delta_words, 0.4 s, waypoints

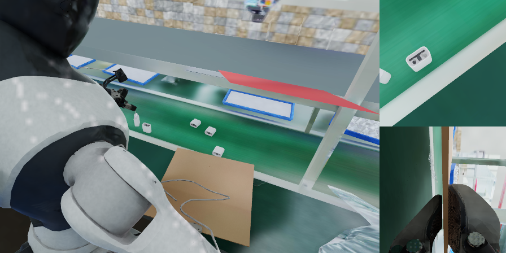R 15 735 368, 29 12 95, 4 -99 11, 3. L -270 576 879, 73 56 40, 49 -1 -87, 120. Camera 821, 0 64 77, 100 0 0

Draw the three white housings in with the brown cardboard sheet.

R right 5 down 40 near 32 tipright 1 close 3
